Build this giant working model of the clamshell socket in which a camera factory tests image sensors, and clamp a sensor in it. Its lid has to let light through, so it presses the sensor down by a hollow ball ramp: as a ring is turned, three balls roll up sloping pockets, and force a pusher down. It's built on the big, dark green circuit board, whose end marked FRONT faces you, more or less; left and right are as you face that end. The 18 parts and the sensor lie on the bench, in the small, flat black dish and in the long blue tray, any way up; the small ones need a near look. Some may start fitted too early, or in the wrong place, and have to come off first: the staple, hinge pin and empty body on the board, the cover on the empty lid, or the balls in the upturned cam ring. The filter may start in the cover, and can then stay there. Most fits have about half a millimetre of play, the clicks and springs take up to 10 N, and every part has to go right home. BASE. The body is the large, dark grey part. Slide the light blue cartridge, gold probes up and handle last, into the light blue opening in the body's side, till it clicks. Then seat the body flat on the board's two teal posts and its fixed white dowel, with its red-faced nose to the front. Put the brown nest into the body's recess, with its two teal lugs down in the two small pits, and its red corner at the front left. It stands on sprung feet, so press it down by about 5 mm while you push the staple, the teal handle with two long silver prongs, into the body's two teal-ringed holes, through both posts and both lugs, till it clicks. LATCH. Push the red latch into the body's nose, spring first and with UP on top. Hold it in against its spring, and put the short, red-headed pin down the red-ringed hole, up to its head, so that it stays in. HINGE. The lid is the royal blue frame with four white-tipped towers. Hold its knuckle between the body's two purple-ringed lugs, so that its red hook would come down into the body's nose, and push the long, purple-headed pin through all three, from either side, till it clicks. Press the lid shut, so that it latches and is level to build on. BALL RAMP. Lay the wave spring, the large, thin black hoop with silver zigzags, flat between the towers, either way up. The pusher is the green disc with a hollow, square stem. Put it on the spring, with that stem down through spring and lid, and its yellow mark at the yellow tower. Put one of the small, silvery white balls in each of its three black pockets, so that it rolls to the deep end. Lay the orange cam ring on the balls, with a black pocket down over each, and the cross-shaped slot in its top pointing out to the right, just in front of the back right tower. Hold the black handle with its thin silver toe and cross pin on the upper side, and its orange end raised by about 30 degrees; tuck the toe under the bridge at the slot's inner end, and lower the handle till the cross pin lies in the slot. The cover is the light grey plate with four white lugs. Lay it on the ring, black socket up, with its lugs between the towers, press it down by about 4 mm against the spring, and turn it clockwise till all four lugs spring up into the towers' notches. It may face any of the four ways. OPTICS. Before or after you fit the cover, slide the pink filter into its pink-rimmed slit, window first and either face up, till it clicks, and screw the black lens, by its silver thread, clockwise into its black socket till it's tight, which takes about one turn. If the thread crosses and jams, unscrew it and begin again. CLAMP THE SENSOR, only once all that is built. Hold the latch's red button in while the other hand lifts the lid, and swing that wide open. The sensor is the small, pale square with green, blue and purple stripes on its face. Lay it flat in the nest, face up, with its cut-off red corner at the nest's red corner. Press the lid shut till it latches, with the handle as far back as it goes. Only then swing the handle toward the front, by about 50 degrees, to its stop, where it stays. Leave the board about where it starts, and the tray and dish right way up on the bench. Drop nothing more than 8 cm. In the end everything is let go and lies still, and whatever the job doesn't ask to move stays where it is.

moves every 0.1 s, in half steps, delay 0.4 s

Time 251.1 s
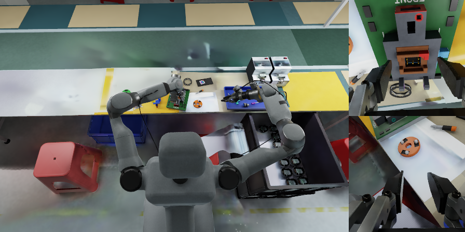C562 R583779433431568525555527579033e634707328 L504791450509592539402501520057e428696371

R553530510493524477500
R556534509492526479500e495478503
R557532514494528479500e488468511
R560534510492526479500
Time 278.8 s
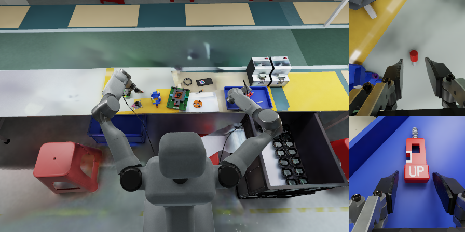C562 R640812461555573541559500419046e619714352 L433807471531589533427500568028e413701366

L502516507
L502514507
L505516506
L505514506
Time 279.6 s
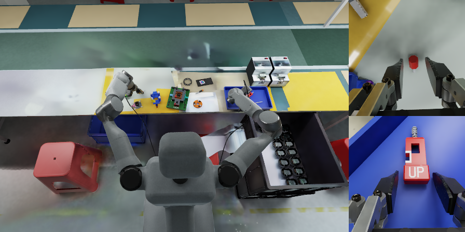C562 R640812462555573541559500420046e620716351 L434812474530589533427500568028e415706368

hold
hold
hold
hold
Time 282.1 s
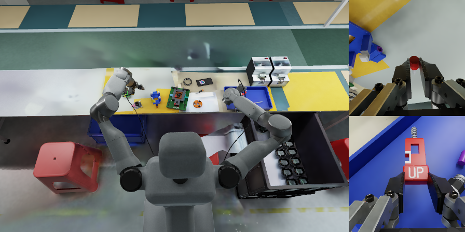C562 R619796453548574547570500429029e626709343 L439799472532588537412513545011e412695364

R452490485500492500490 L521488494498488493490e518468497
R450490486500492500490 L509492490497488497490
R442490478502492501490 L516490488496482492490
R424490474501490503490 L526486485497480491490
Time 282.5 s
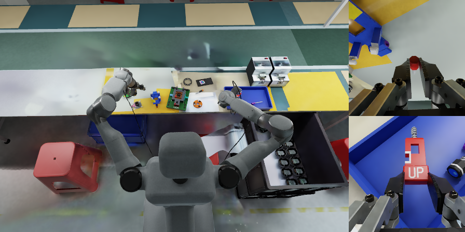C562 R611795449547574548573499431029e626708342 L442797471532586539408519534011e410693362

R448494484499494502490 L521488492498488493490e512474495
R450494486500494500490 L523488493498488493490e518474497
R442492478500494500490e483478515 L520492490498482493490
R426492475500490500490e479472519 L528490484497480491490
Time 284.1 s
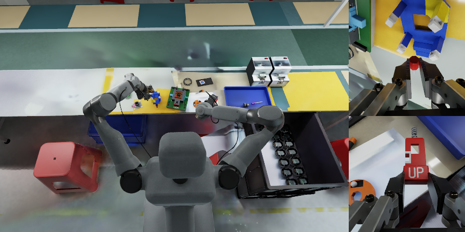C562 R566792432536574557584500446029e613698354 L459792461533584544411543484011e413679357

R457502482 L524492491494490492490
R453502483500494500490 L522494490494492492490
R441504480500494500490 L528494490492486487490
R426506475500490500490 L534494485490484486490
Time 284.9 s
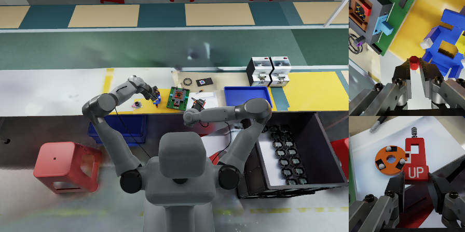C562 R543792425531574560589501454029e599695363 L470791456536583542424553461011e413678356

R454504486500494500490e457492516 L520500490492492491490
R458506487501494498490 L517500493492492491490
R443508486503492499490 L524498489487488488490
R429512480501488498490 L529500488486488485490
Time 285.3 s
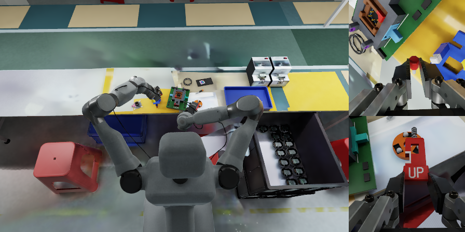C562 R532794421528573562591501458029e591695368 L475790453539583539433555451011e413678356

R456508488500494500490 L516498495490492491490
R455510490502494501490 L514500496490492491490
R443514488503492499490 L521498494485490487490
R430520484501488498490 L524500491483490486490
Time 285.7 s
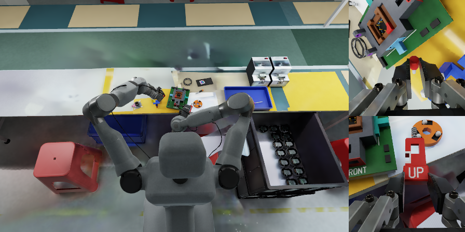C562 R521795418525572564593500463029e580695372 L480790450544583535441556441011e412679356

R454512492502492501490 L515498498490494491490
R459520498502490501490 L513498498490496491490
R448532500503486499490e467536513 L517500493485492489490
R444538497503484497490e460544513 L519500493483492488490
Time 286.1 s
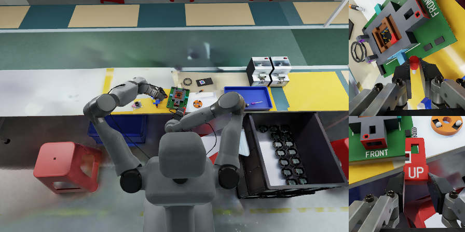C562 R508799414521572566595500470029e569698375 L485791448549582529451553431011e412682358

R465528497501492498490 L513500498488494492490
R489512509 L518500497483494488490
R504502522 L528502490474492481490
R506500514 L527504494471490480490e498548520
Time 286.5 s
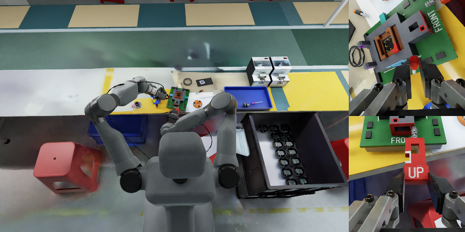C562 R497804414515570570598500479029e563702377 L488791446554581522458549423011e412685359

R505502506 L523504493468492482490
L514500502485494489490
L511502504484496491490
L519500493474496488490
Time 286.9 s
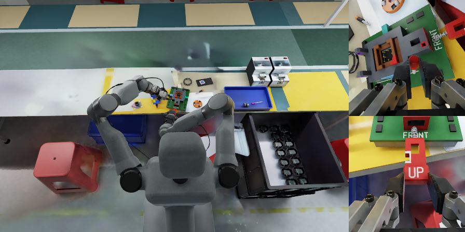C562 R496805416514570570598500480029e561705378 L492791443561578513466540415011e412689362

L510506503482494492490
Re508510500 L508506502482496492490
Re510510501 L513502498476496488490
L512504502480496492490
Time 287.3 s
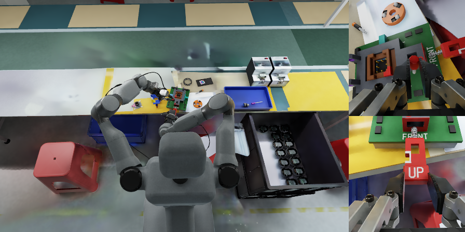C562 R496805417514570570598500480029e561705378 L496792441568573502473528408011e413697365

L508506502476496490490
L512504502468496488490
L505508506481496494490
L501504509
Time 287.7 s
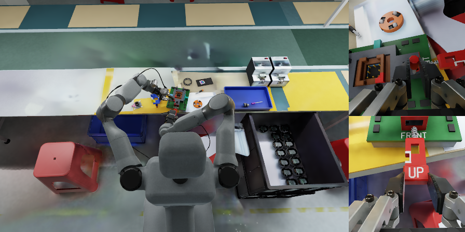C562 R497806417515570570598499480029e562706378 L498793440573568492477514404011e416705368

L500496506
L501496504
L501496504
L501496504
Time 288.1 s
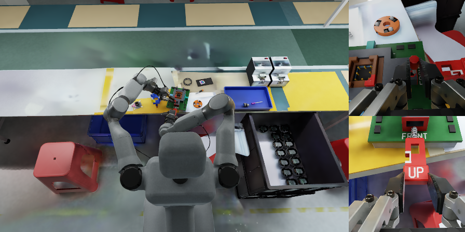C562 R496805417514570570598500480029e562706378 L499794439577562483479500402011e420713371

L499498502
L502498501
hold
hold
hold
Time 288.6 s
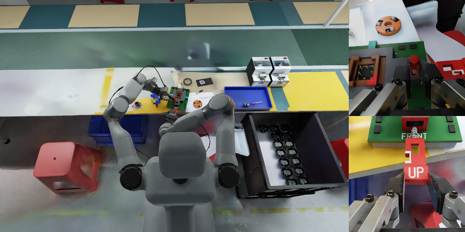C562 R496805417514570570598500480029e562706378 L499794440577562484479500402011e420713371

R503500505
R503498509503500499490
R502498507
hold
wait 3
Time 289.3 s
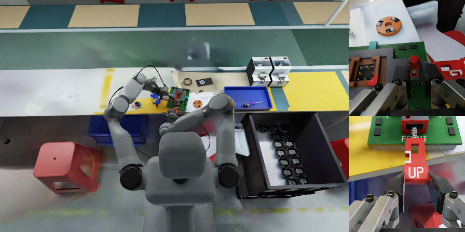C562 R497805418515570570598499480029e562706378 L499794440577562484479500402011e420713371

hold
R501500503
R503500503
R503500505
R502500507
R501500509
R504500508
R504500508
R502500507
R503500509
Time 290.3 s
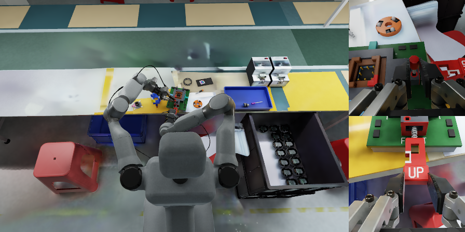C562 R497805419515569571598499480029e562706378 L500794440577562484479500402011e420713371

R504500514
R503500511
R503502511
R502502513e515510500
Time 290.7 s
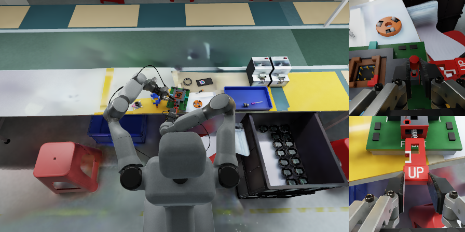C562 R497805420515569571598499480029e563706378 L500794440577562484479500402011e420713371

R505500512e515510500
R503502511
R500502513
R503500511
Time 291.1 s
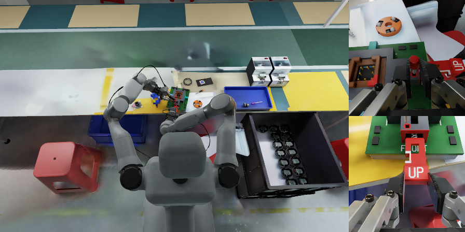C562 R498805422515569571598499480029e564706378 L500794440577562484479500402011e420713371

R503500511
R502500513
R502500513
R502500513
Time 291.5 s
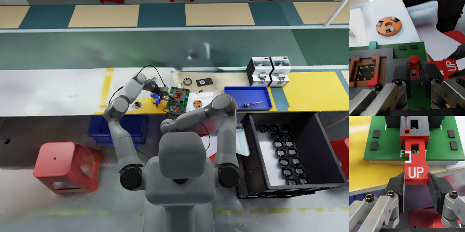C562 R498805425515569571598499480029e566708378 L500794440577562484479500402011e420713371

R504500514
R503500511
R503500511
R502500513
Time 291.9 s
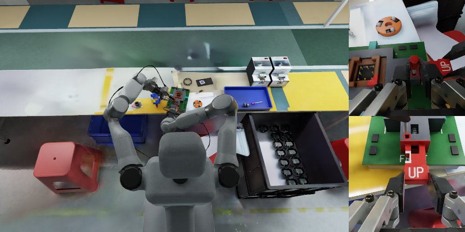C562 R499805427515569571598499480029e566708378 L500794440577562484479500402011e420713371

R502500513
R502500513
R502500513
R503500511
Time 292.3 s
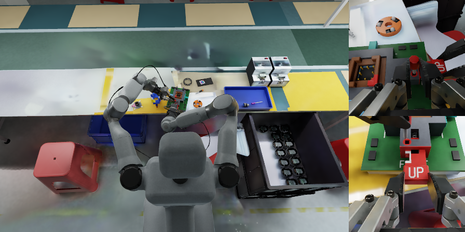C562 R500805430515569571598499481029e567708378 L500794440577562484479500402011e420713371

R502500513
R504500514
R503500511
R505500510
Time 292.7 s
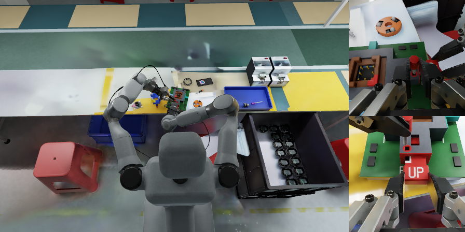C562 R500805432515569571598499480029e568708378 L500794440577562484479500402011e420713371

R505500510
R506500508
R505500506
R503500503
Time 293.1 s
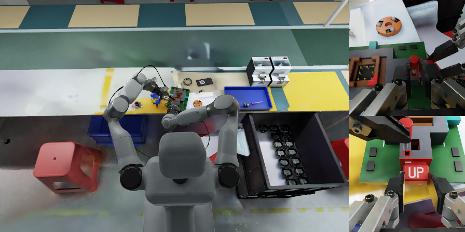C562 R500805434515569571598499481029e568709378 L500794440577562484479500402011e420713371

R503500503
R503500503
R503500503
R503500503
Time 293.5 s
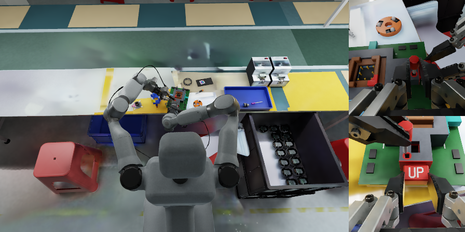C562 R500805434514569571598499481030e569709378 L500794440577562484479500402011e420714371

R503500503
L500502500497500495490
L502506501495502488490
L499510502496500492490
L499506504
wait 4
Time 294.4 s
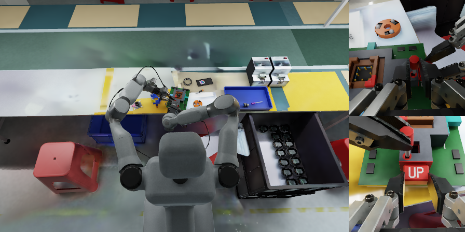C562 R500805434514569571598499481030e569709378 L500795440579558482479499402011e421717372

hold
hold
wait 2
L499504497
L499506496502502501490
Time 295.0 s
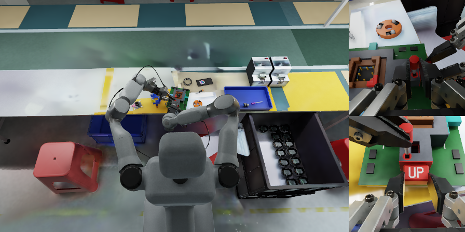C562 R500805434514569571598499481030e569709378 L500794440580558482479499402011e421717372

L499508496
L499508497
L498510499
L498512499
L498512499
L498510499
L499514497
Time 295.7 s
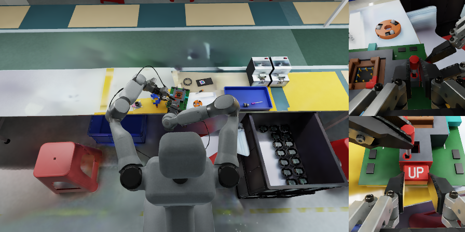C562 R500805434514569571598499481030e569709378 L500795440580558482478500402011e421717372

L499518497
L499522497
L499524497
L499520497
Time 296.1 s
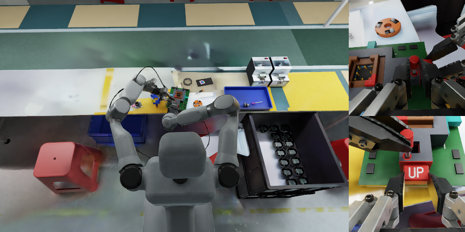C562 R500805434514569571598499481030e569709378 L500796440580558482478500402011e421718372

L501520498
L499520496
L497518495
L497512495
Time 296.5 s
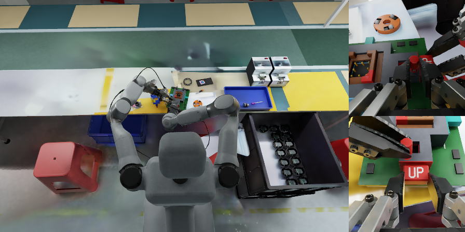C562 R500805434514569571598499481030e569709378 L500799440580558482478500402011e422720372

L497510495
L499506497
L500502500
hold
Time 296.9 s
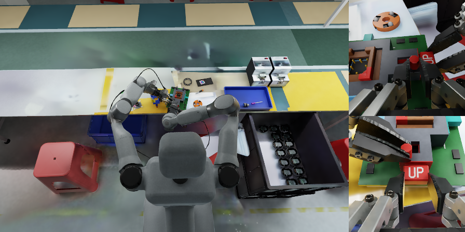C562 R500805434514569571598499481030e569709378 L500801440580558482478500402011e422721373

hold
hold
hold
hold
hold
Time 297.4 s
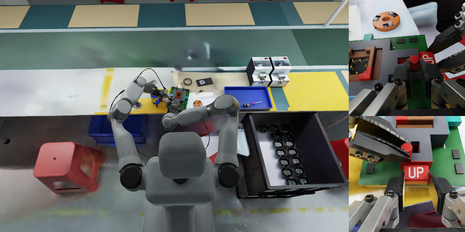C562 R500805434514569571598499481030e569709378 L500801440580558482478500402011e423721373

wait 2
R503498503500500500514 L500502500498500499514
R503498503500500500508 L500502500498500499508
R502500501500500500505 L500500500500500500505
R495500496
R495500496
R497500497
L487490502
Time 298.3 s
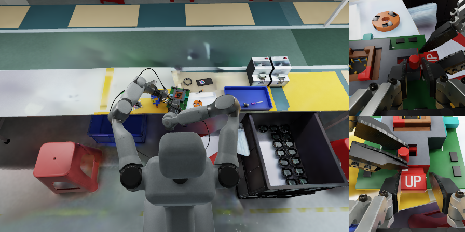C562 R501805435515569571598499480038e570709378 L500801440580558482478499402019e423722373

L475482505
L474478511
L477480512
L484482510
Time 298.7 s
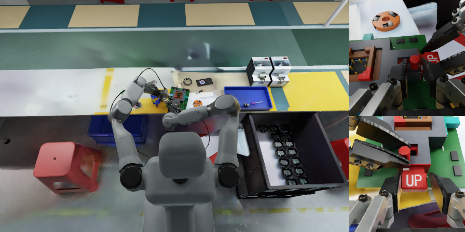C562 R501805435515569571598499480038e570709378 L500801439580558481478499402019e423722373

L489484509
L489484509
L489484509
L487484508
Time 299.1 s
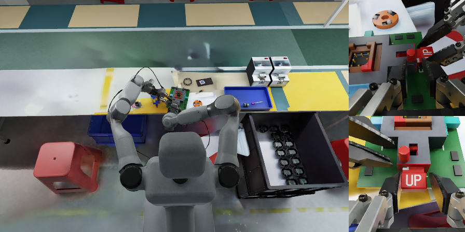C562 R501805435515569571598499480038e570709378 L495798440579558481478499403019e421721372

L491484508
L496488507
L501492504
L501494504
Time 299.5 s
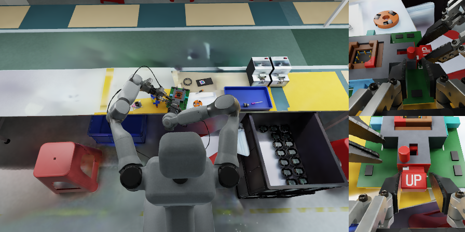C562 R501805435515569571598499481038e570709378 L493797441579558481478499403019e421721372

L501494504
L501494504
L501496503
hold
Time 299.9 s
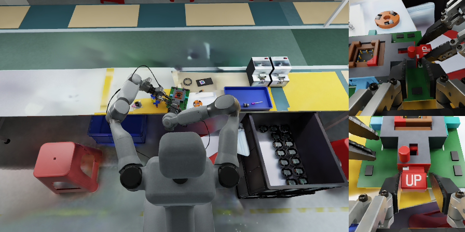C562 R501805435515569571598499481038e570709378 L492796441579558481478499402019e421721372

hold
R498480479 L497490501511504504540
R494458458499498497500 L493482502523506507540
R491454455 L494478500521508507540
R511470478493488487500 L491480495522510509540
R532486498487480475500 L488484498529510513529
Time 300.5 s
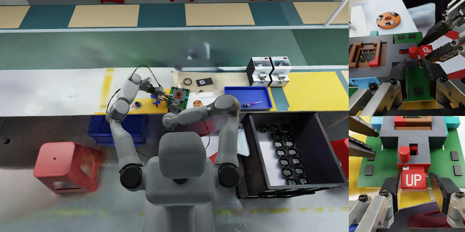C562 R501804434515569571598499480038e570708377 L492795442579559482478501403024e420719372

R553488512487482473500e528454484 L484480499531510514516
R560490510485482474500e531454480 L484480497531512516500
R570490511485480474500 L483486495528512517500
R576490513487480475500 L482486497528512517500e477458474
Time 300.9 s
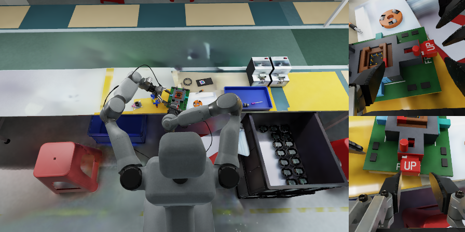C562 R502798427515571568599491488038e571701376 L490791443574566490472517405078e416710369

R552496508492490485500 L487494494515508511500e478482483
R550496507492490487500 L495492496512506508500
R563498507487484481500 L487496500521508515500
R565494512490488484500 L487494500517508512500
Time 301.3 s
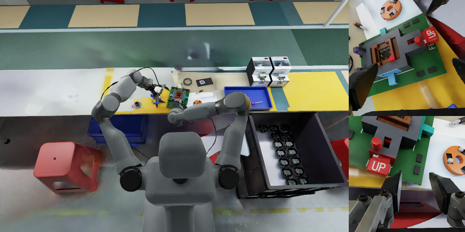C562 R516796429520576562595469508038e579693371 L485788445563578503460535415089e412696364

R560494510492488487500 L486498498515508511500
R568496509488486484500 L483502501516508516500
R572496510488488484500 L484498497516508516500e486486485
R572496512490488486500 L485500500516508516500e486488485
